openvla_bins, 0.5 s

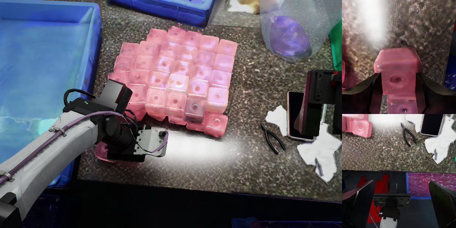R 276 17 432, 2 -9 100, 100 5 -2, 87. L -113 99 678, 39 41 82, -16 91 -38, 45. Camera 705, 0 -39 -92

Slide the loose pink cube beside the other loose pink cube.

128 128 128 128 128 128 255 124 130 130 127 130 129 100
